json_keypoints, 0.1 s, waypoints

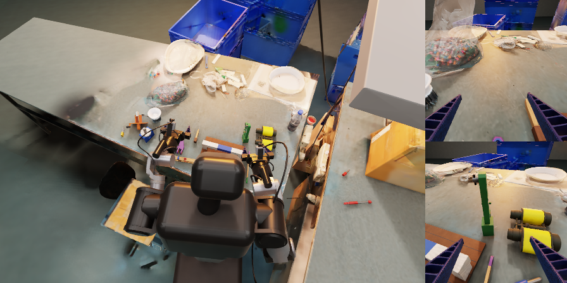R 433 -218 110, 94 14 -30, 16 -99 2, 103. L 534 207 120, 95 -17 -27, -17 -99 2, 103. Camera -172 -22 1221, 49 3 -87, 8 -100 1
{"right": {"points": [319.2, -235.6, 145.8, 423.0, -157.5, 109.1, 442.1, -279.4, 111.2]}, "left": {"points": [420.6, 227.7, 152.1, 524.0, 146.7, 121.1, 544.9, 268.2, 118.7]}}

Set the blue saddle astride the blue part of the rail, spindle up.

{"left": {"points": [416.0, 240.0, 153.2, 521.0, 168.4, 122.1, 538.6, 271.1, 120.1]}}
